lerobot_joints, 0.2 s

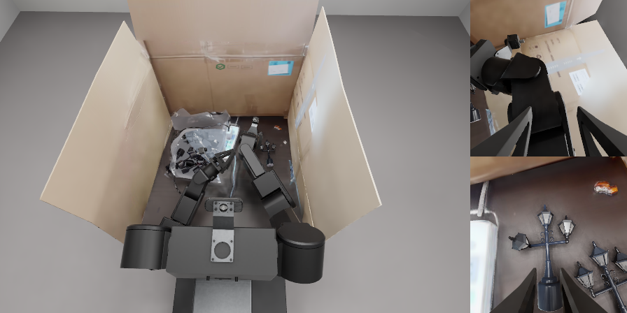R joints -39 -2 33 -61 -15 -45 60, 603 -100 59, 57 -14 -81, -27 -96 -2, 25. L joints 8 -7 -22 97 95 -8 -26, 437 -8 209, 61 -75 26, -34 6 94, 50. Camera -139 -39 1207, 49 2 -87, 2 -100 -1
{"right_j1.pos": -38.8, "right_j2.pos": -1.8, "right_j3.pos": 33.5, "right_j4.pos": -61.0, "right_j5.pos": -15.5, "right_j6.pos": -44.9, "right_j7.pos": 60.3, "right_grip.pos": 25, "left_j1.pos": 7.8, "left_j2.pos": -6.7, "left_j3.pos": -21.8, "left_j4.pos": 96.7, "left_j5.pos": 95.0, "left_j6.pos": -8.0, "left_j7.pos": -26.2, "left_grip.pos": 50}

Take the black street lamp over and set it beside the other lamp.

{"right_j1.pos": -35.0, "right_j2.pos": 0.8, "right_j3.pos": 35.5, "right_j4.pos": -69.7, "right_j5.pos": -11.9, "right_j6.pos": -47.4, "right_j7.pos": 61.2, "right_grip.pos": 25, "left_j1.pos": 7.8, "left_j2.pos": -6.7, "left_j3.pos": -21.8, "left_j4.pos": 96.7, "left_j5.pos": 95.0, "left_j6.pos": -8.0, "left_j7.pos": -26.2, "left_grip.pos": 50}
